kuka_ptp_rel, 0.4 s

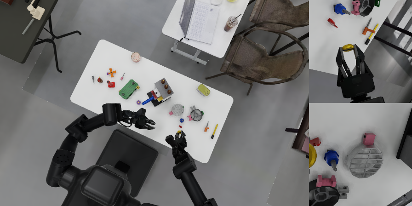R joints -54 -77 85 -129 -45 43 -14, 417 -281 131, 64 13 -76, 70 -51 50, 33. L joints -22 22 -33 -113 49 64 -21, 382 -82 211, 10 -89 -45, -83 -32 45, 24. Camera 423 -72 1383, 9 4 -100, 45 -89 0

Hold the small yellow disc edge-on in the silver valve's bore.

R: PTP_REL {A1 4.85, A2 1.54, A3 -0.54, A4 -6.84, A5 7.98, A6 0.13, A7 -8.07}
R: GRIP(21.7)
L: PTP_REL {A1 -0.12, A2 0.15, A3 -0.15, A4 0.10, A5 0.22, A6 -0.20, A7 0.07}
L: GRIP(23.8)
